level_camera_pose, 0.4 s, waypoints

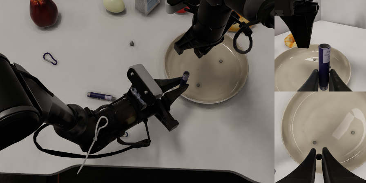R 124 596 367, -2 100 3, 86 0 52, 7. L 76 607 287, 82 21 54, 55 1 -84, 11. Camera 715, -2 91 41, 100 2 0
R531649342498600503586500552007 L519652322582521554555501416011

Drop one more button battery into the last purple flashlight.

R527635327494599510586500551000 L519652322582521554555501417000
